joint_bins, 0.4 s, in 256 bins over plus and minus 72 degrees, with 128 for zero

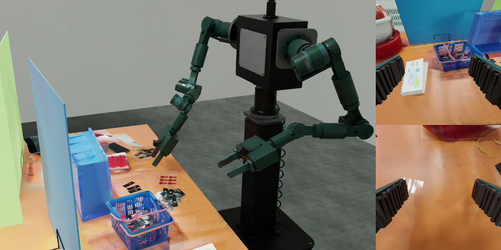R joints -69 94 52 -73 -21 80 64, 453 -142 52, 52 -16 -84, -18 -98 7, 80. L joints 117 97 -91 -121 27 27 -23, 359 471 265, 93 0 -36, -1 -100 -2, 80. Camera 932 1682 911, -31 -89 -34, -94 34 0

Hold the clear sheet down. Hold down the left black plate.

132 141 103 147 108 110 150 255 128 128 128 128 128 128 128 255
